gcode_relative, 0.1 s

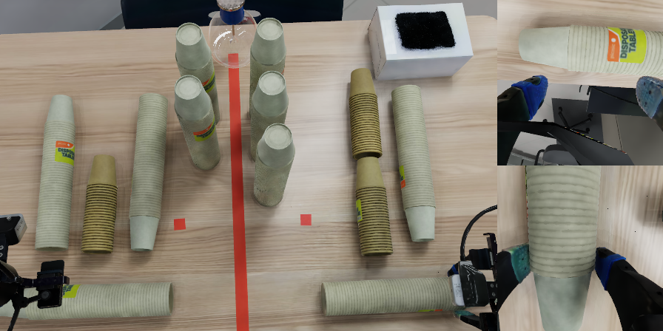R 155 -344 22, 1 42 -91, 100 -2 0, 51. L 178 306 87, -12 0 -99, 6 -100 0, 77. Camera 131 -12 818, 31 -2 -95, -5 -100 0

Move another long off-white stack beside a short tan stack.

T1 G91 G1 X0.7 Y1.3 Z0.1 A0.2 B-0.1 C-0.1 S39.9
T2 G91 G1 X1.6 Y4.8 Z-1.4 A-0.9 B0.1 C7.4 S78.4
